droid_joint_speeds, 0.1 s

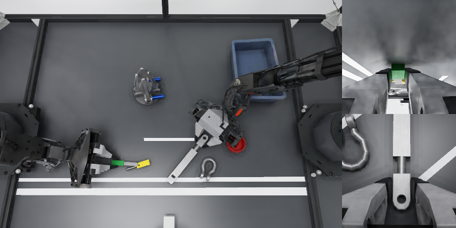R joints -21 19 41 -110 -39 51, -4 -96 12, -49 42 -77, 64 77 1, 20. L joints -17 9 69 165 34 4, -64 155 13, -7 -71 -70, 100 -9 0, 13. Camera -130 -14 704, 29 1 -96, 0 -100 -1

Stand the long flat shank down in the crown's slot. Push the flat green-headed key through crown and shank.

[-0.01, -0.28, -0.03, -0.37, -0.12, 0.47, 1.00, 0.01, -0.53, 0.00, -0.28, -0.51, 0.33, 1.00]
